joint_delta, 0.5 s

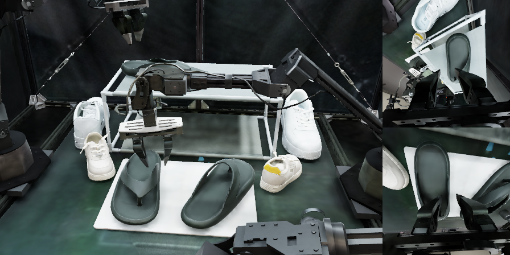R joints -1 50 -52 -2 93 80, 11 82 65, 1 -7 -100, 16 -98 8, 39. L joints 49 12 -29 -11 108 -111, 273 184 302, -14 -12 -98, 91 -40 -8, 38. Camera -745 -72 582, 88 8 -48, 9 -100 1

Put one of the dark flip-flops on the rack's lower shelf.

R498514525499477500494 L500500500500500500501
